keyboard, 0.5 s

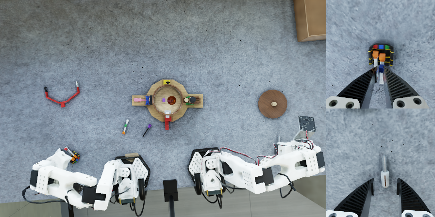R 337 669 -108, 0 100 0, 100 0 -7, 23. L -285 661 -147, -2 100 3, -62 1 -79, 5. Camera 696, -1 100 1, 100 1 0

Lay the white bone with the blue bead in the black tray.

R> x1 L> f2 w2 x5
